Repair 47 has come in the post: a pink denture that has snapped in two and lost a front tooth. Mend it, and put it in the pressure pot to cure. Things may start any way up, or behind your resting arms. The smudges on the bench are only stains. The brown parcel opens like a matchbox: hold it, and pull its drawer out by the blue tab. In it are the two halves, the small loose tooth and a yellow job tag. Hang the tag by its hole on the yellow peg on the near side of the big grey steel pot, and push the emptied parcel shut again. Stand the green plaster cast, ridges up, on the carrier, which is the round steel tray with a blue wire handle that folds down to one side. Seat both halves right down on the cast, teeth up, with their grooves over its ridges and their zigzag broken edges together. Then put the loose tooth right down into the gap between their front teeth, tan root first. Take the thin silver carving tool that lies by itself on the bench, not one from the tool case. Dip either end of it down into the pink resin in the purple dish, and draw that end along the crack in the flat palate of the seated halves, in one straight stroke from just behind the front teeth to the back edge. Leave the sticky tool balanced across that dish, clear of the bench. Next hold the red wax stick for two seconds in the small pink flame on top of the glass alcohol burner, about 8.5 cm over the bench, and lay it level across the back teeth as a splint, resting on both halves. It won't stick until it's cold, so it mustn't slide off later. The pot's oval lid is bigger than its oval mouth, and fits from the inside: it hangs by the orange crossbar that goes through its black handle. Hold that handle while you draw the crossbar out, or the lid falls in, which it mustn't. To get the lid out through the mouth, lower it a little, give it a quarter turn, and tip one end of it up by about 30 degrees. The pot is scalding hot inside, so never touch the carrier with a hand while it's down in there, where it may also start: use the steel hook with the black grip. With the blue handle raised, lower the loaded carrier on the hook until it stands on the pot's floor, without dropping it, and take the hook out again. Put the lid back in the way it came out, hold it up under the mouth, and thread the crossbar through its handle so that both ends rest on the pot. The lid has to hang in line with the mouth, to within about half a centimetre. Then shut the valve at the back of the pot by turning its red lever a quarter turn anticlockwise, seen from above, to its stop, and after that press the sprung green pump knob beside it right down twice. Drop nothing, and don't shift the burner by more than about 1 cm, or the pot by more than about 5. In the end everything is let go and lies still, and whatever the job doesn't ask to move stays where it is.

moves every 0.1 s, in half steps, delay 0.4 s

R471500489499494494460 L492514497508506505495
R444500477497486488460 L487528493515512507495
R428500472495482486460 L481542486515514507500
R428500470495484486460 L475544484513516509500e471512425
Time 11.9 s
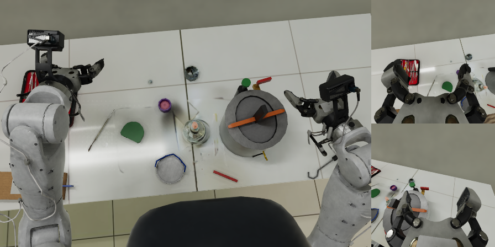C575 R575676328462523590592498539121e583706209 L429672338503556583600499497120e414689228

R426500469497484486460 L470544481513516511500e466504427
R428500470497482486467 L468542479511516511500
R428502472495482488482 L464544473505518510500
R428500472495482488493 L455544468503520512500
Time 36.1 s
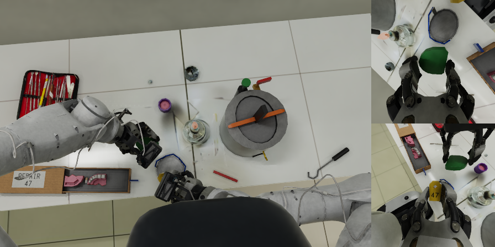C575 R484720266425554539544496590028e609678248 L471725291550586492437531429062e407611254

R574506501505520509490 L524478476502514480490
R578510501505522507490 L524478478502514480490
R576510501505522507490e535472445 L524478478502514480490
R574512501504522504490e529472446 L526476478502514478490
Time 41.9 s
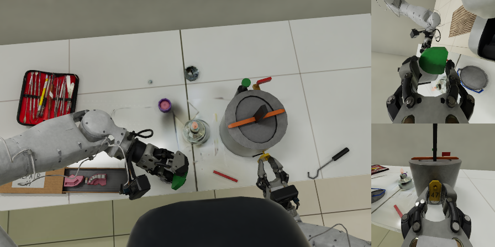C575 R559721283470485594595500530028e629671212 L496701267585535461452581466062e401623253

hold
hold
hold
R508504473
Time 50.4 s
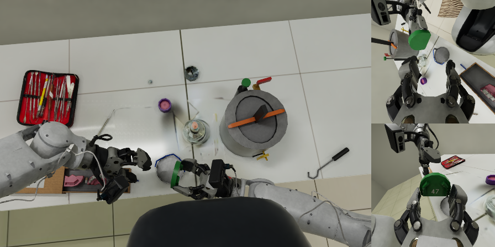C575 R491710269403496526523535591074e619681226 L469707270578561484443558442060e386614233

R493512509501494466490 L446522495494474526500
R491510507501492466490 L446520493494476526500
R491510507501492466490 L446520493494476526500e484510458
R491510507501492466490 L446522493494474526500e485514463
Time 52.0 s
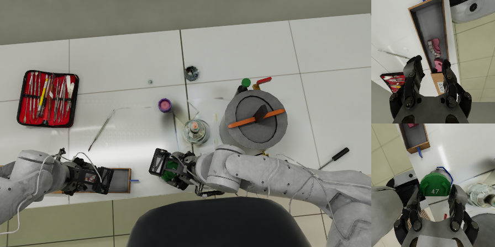C575 R488728273447584506525509596074e598683253 L423726267514599506480509402044e379611216

R501508508502496482490 L472512498497490514500
R499508506501496484490 L474510496497492512500
R500508502501498486490e475466530 L480508498497492510500
R500508502501498488490e481458532 L484508499497492508500
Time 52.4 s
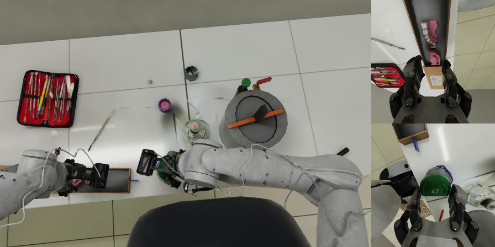C575 R486730273463593503522505597074e587680262 L414730266499600503493503400044e381610221

R501504506501498490490 L488506499497496506500
R501508506501498484490 L492502499
R502512504500496478490e451462530
R498514504500494476490e443452533
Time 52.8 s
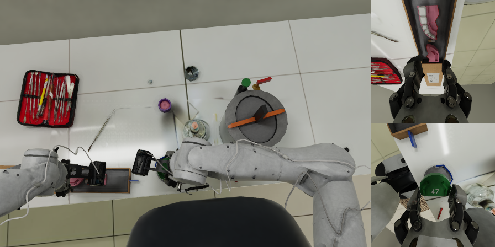C575 R486732274473596502520503598074e581675268 L410732265492600501499501400044e382609224

R501506512503496484490
R501502506503500494490
R504502502
hold
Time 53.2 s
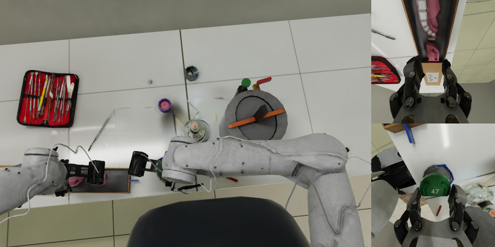C575 R486734274484599501518502598074e575669272 L409732265490600500501500400044e383609225

hold
R504518500 L500514500
R504532500498498500490 L500524500
R506534501 L500526498500500502500
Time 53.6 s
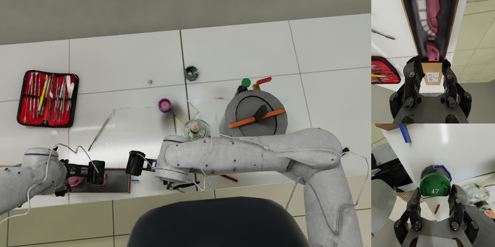C575 R486734275488599502517500599074e571666274 L409732265490600500501500400044e383610225

R506522501e497474512 L500518498
R504518500e493464515 L500516498
R503514508 L500516500
R504516504 L502514500
R502516500 L502514500500502502500
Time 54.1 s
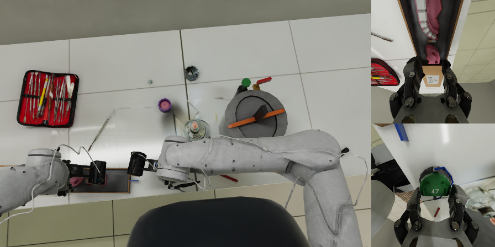C575 R486739275488599501516501599074e571667274 L409736265489599500501500400044e383611228

R502518500e491484507 L500514500
R500516500e489480509 L500514498
R504510504 L500510498
R502504502502500498514 L502506500498500500493
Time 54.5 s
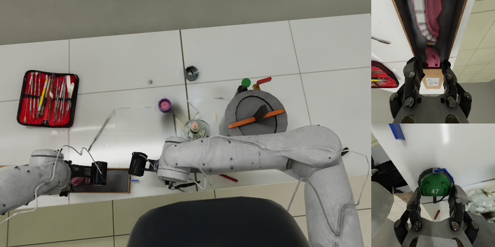C575 R486742275488599501516501599074e570663276 L408739265489599500501500400044e384612230

R502502500500500498513 L502502500500500500493
R502502502500500500509 L502500500500500500486
L500500498500500498486
L500502498500500500486
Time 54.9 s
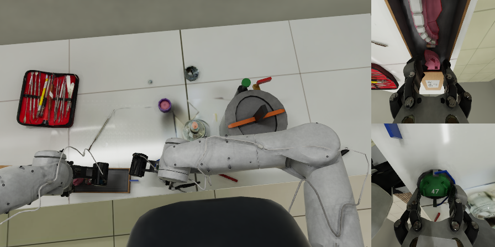C575 R486745275488599501516501599075e569662276 L408741265488599500500500400043e385614231

L500500498500500500493
L500500498500500500493
L500500498500500500493
hold
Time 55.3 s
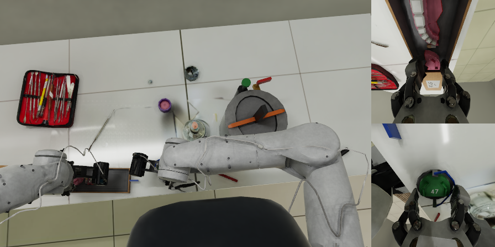C575 R486745275488599501516501599085e569662276 L409741266488599500500500400036e385614232

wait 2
R500472498 L502478498
R500444498 L500456498
R490434497503500514500 L512446501499500490490
R487444493505500529500 L522448502500500480490
R491462487507502535500e567494492 L534462501500500472490
